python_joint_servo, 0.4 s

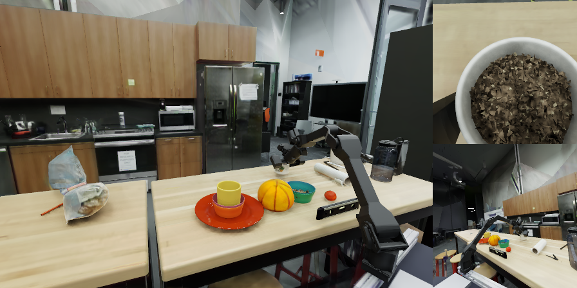R joints -30 132 107 -23 -9 -9, 536 -278 50, 65 -19 -74, -30 -95 -2, 75. Camera -121 651 444, 78 -58 -24, -60 -80 0
arm.servo_j([-0.523, 2.310, 1.875, -0.409, -0.154, -0.150])
arm.gripper.move(0.075)

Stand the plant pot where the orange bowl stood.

arm.servo_j([-0.524, 2.322, 1.850, -0.374, -0.160, -0.158])
arm.gripper.move(0.060)
